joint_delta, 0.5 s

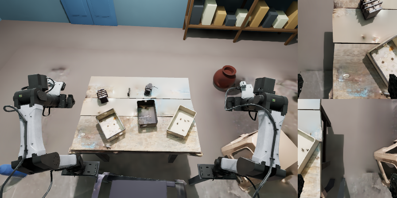R joints -14 76 100 -85 -7 -12, 271 -440 311, 49 2 -87, 1 -100 -1, 94. L joints 13 77 98 -84 7 11, 275 445 300, 47 -1 -88, 0 -100 1, 94. Camera -144 -11 990, 54 2 -84, 2 -100 0

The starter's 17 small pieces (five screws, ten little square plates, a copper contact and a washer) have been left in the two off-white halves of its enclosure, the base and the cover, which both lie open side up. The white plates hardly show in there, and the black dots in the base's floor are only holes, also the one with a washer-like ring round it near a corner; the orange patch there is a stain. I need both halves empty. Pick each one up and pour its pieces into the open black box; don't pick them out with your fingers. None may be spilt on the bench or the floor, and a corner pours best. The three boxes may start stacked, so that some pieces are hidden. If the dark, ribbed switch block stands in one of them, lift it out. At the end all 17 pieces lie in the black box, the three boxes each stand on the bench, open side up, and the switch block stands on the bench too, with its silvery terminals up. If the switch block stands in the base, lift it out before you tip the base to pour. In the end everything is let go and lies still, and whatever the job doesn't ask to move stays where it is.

R631448400564639717451
